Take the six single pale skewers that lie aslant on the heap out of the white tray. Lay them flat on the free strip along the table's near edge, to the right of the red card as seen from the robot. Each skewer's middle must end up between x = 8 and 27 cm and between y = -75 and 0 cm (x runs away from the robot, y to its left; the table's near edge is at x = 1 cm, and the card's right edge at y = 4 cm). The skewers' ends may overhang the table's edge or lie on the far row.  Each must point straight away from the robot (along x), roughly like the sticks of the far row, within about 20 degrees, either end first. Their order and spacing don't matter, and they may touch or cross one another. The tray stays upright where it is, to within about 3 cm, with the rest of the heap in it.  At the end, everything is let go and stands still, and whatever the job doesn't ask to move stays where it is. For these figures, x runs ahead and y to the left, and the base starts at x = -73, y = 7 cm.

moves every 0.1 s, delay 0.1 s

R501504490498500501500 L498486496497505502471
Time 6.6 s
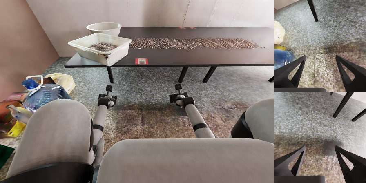C544 R585651388512565575598479503089e576600269 L442652385485568572597524498083e453598269

R500506482497500502500 L495474490493510503471
R501509480497501502500 L491471492494510504484
R502510480496501502500 L492473491494510504500
R502508479496501502500 L496472488492511503500
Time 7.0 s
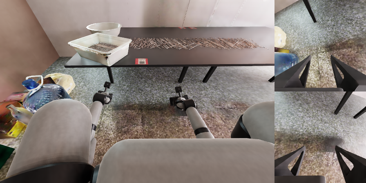C544 R585655380511569572598481503089e577602264 L440641382491573568595527483059e444594267

R503505483497501502500 L495474491493510503500
R502508481497501502500 L494471493494510504500
R502508479496501502500 L495470489493511504500
R502507481496501502500 L495473490494510504500
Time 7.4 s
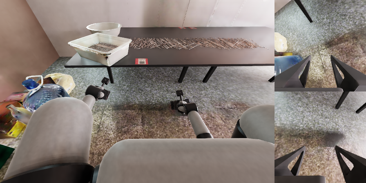C544 R586659373510572568598483503089e577603259 L438630379497578563590529468059e434587267

R502507481497500502500e496505485 L493472491493510504500
R502507479497500503500e496505483 L494471489492511504500
R502508480496501502500 L493470492494510504500
R500509480496501502500 L493471491493510504500
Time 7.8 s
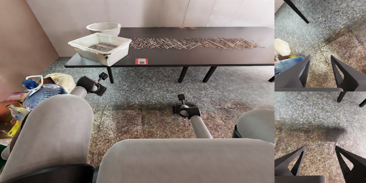C544 R587663364509576564599485503089e577605253 L436617377502582557583530453059e423575268

R501507480497501502500 L493471488492510504500
R502507482497501502500 L494472490494509504500
R501508480496500502500 L493470491494509504500
R500507479496500503500 L493469489492511504500
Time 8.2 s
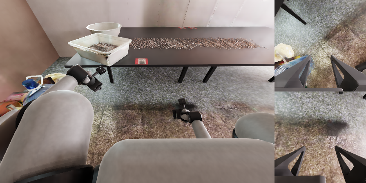C544 R587666356508580560599487503089e577605247 L434606373505588548575528440059e416560268

R502506482497501502500 L494470491494510504500
R502508481497501502500 L494468492494510504500
R501508479497500503500 L495469489492511504500
R502507481497500503500 L493472491494509504500
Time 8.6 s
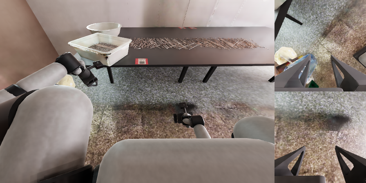C544 R587669348507582556599490503089e577606242 L433594369509592537562524426059e412545268

R501508480496501502500 L490468493495509505500
R500507480496501502500 L492469489493511504500
R501506482497501502500 L491471491494509504500
R502507481497500502500 L488469493495508505500
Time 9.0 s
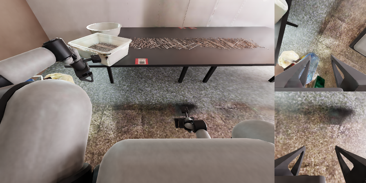C544 R588674338506586551600492502089e577605236 L432580365509596528547521414059e411531266

R500507479496500503500 L490469490493510504500
R501507481496501503500 L491472491494508504500
R501507481497501502500 L489470492494508505500
R501507480497501502500 L491470490493510504500
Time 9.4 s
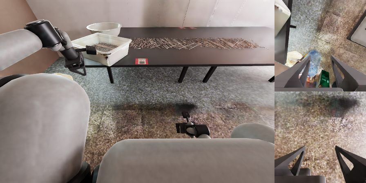C544 R588677331504588547600494501089e577605232 L430570362508598519535515408059e411524265

R500507481497500503500 L491472492494508504500
R501507481496500503500 L491469493495508504500
R501506482497501502500 L492469492494510503500e504483499
R501506483497501502500 L493471493495509503500e505482499
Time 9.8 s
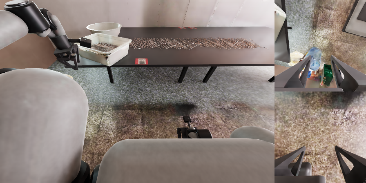C544 R589680323503591542600497501089e577604227 L426558358504600509521508403059e412519265

R499504490 L496481497498504502500
R501501493 L498485498498503502500
R501501493499500501500 L497488495496504502500
R501502492 L497483497498504501500
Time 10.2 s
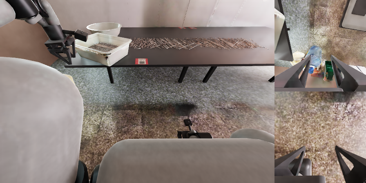C544 R589683318502592539600498501089e577603225 L425554356502600501514501401059e414513264

R500501495499500502500 L497476500501504501500
R500500496 L498484499500503501500
R501500498 L501491497498502500500
R500500497500501501500 L501493497498503500500
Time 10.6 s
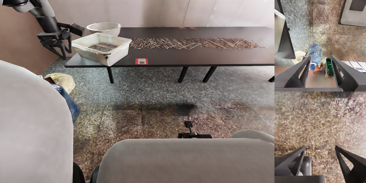C544 R589684315501593538600499501089e577603223 L423547356500600501510501400059e418506264

R500500497 L500489499
R501500498499500501500 L500488499499502500500
L500495498
R500498502 L502496500
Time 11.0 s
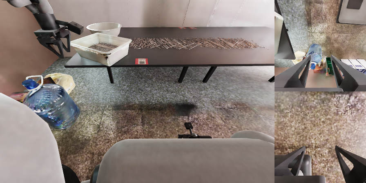C544 R589685313501593536600499501089e577603222 L423545355499600499507499400059e420503264

R500498502 L502498500
R500498502
R500498502
R500498502
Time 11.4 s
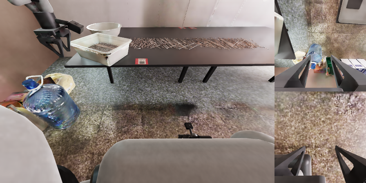C544 R589685313500593536600500501089e577603222 L423544355499600500507500400059e421502264

R500498502
R500498502
R500499502
hold
hold
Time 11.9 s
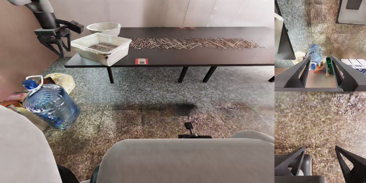C544 R589684313500593536600500501089e577603223 L424544355499600500507500400059e421502264

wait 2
B505500499
B510499499
B515498500
B518498500
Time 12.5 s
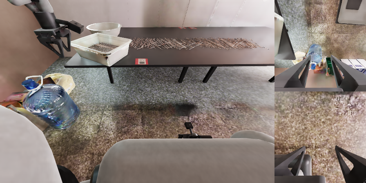C544 R589684314500593536600500501089e578603224 L424544356499600500507500400059e421502265

B519497500
B519497500
B519497500
B519497500
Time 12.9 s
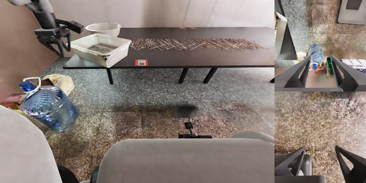C545 R587690317500593536600500501089e576608226 L422549359499600500507500400059e419507267

B519497500
B519497500
B519497500
B519497500
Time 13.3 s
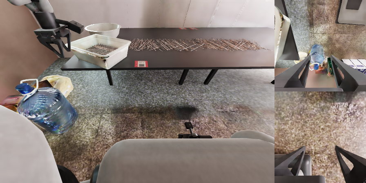C546 R589686314500593536600500501089e577604223 L423546355499600500507500400059e420503263

B519497500
B518497500
B518497500
B518497500
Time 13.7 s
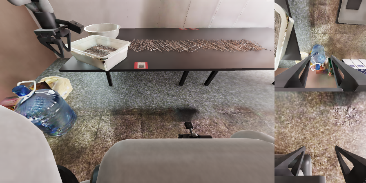C545 R591685315500593536600500501089e580604225 L426545357499600500507500400059e423503265

B519497500
B519497500
B519497500
B519497500
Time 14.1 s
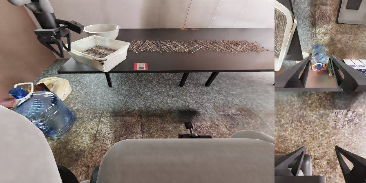C545 R587687316500593537600500500089e576606226 L422547358499600500506500400059e419505267

B519497500
B519497500
B519497500
B519498500
